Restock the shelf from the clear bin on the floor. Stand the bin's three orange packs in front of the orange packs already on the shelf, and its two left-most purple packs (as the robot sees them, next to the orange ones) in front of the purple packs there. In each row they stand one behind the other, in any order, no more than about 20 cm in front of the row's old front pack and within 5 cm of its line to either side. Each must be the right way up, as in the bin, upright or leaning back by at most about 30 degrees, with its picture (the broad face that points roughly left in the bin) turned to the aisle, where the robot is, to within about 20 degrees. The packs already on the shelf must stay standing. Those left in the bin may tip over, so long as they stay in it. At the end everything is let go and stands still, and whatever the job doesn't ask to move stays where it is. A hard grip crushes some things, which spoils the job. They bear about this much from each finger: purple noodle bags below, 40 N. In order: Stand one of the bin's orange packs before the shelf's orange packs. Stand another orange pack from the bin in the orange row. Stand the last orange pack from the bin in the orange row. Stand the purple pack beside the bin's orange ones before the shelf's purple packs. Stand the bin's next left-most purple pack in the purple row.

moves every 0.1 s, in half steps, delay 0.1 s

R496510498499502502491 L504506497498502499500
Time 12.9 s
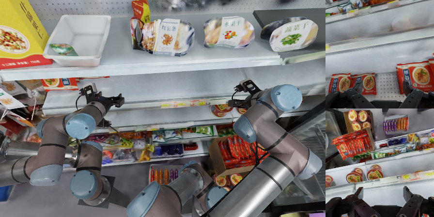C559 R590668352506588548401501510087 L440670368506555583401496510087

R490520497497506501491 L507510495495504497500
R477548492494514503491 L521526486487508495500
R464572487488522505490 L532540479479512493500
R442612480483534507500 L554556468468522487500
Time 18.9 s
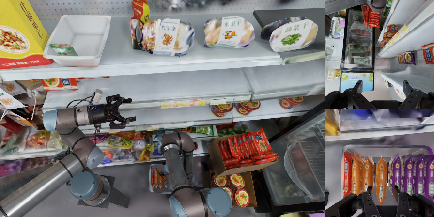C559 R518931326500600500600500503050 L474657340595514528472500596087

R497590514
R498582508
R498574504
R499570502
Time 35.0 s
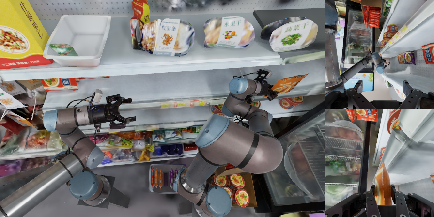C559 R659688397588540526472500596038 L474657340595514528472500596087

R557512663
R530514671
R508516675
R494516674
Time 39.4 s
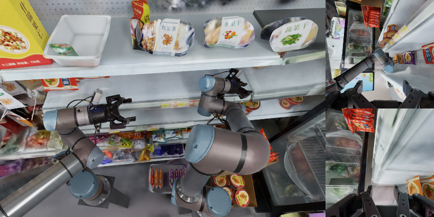C559 R618691391589538524474500597050 L474657340595514528472500596087

R397496362
R423496395
R443498421
R464498449
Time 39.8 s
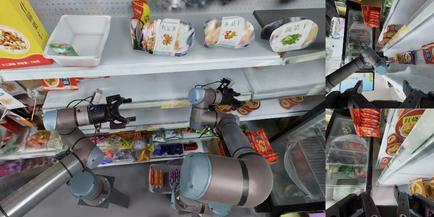C559 R606691376589538524474500597050 L474657340595514528472500596087

R478498470
R488498484
R495498493
R497500496
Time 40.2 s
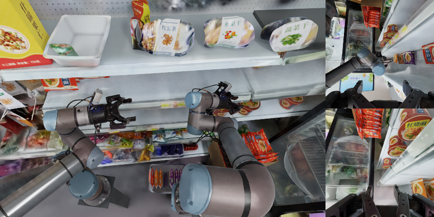C559 R603691373589538524474500597050 L474657340595514528472500596087

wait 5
R496502498501502503500
R493504496
R482510488500506509500
R471516482500510513500
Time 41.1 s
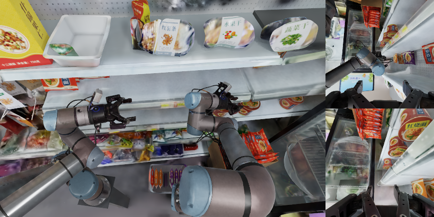C559 R603691372589539523475500597050 L474657340595514528472500596087

R452526472498518520500
R437534461499524527500
R413548446499534536500
R395558434498540542500
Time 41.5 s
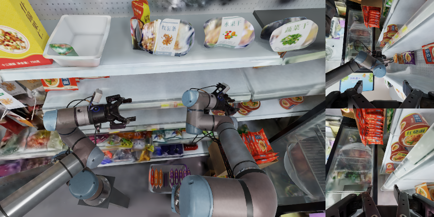C559 R597695368587547516482498598050 L474657340595514528472500596087

R368580420499550552500
R347600408500558559500
R338630408503562561500
R334654412508562561500
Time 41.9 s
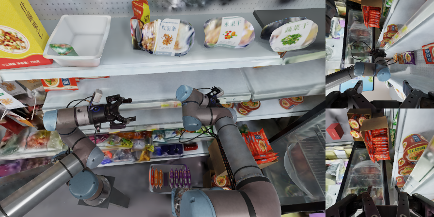C559 R581706360575566500503496600050 L474657340595514528472500596087

R340678425511560556500
R345696437514558553500
R351708447516554550500
R356716456520552547500
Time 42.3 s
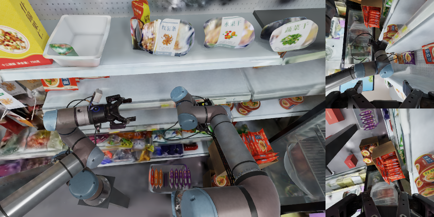C559 R562727351556582488528495596050 L474657340595514528472500596087

R360720461521550545500
R362722464522550544500
R364722465523550542500
R364722465521550541500
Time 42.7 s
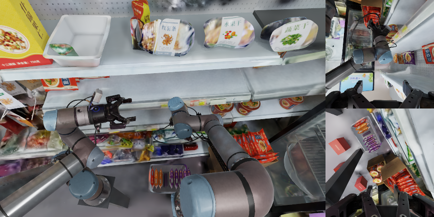C559 R545754347537592486549494587050 L474657340595514528472500596087

R368722463521550541500
R369724461522548539500
R377726454519548536500
R385726447519548533500
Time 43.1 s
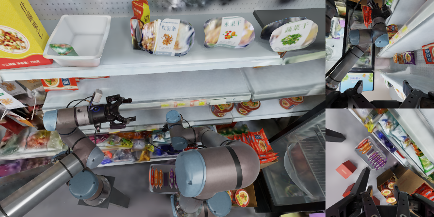C559 R529781343519598489566496575050 L474657340595514528472500596087

R397728438516548525500
R409730428514548521500
R418732420513548514500
R428732414510548510500
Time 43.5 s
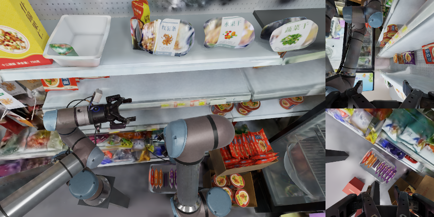C559 R517809336507600494580498560050 L474657340595514528472500596087

R434734408510548507500
R438736405508548507500
R440738409508548507500
R444740411507548504500
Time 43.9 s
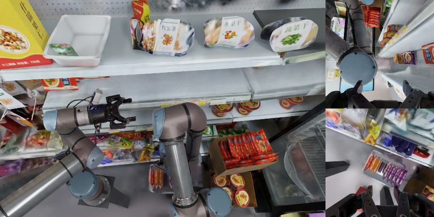C559 R509837326503600497591499542050 L474657340595514528472500596087

R449744422507546504500
R454748434505546503500
R460752456505542503500
R468756476504540502500
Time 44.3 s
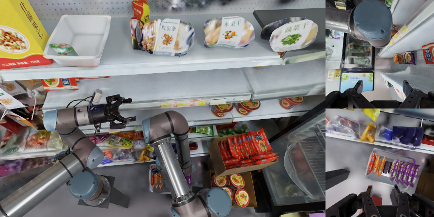C559 R503866317501600499597499524050 L474657340595514528472500596087

R474756497502536501500
R480758516502534501500
R494750528500530500500
R503742536500526500500
